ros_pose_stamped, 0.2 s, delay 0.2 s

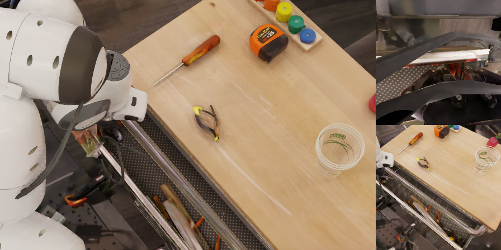R 281 243 -103, -13 14 -98, 0 99 14, 22. Camera 73 -373 1231, 26 34 -90, 80 -61 0
pose: {position: {x: 0.2813, y: 0.2433, z: -0.1032}, orientation: {x: 0.003, y: -0.996, z: -0.068, w: 0.064}}
gripper: {position: 0.0223}

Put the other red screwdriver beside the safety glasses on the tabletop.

pose: {position: {x: 0.2987, y: 0.2375, z: -0.0878}, orientation: {x: 0.013, y: -0.999, z: -0.041, w: -0.022}}
gripper: {position: 0.0002}
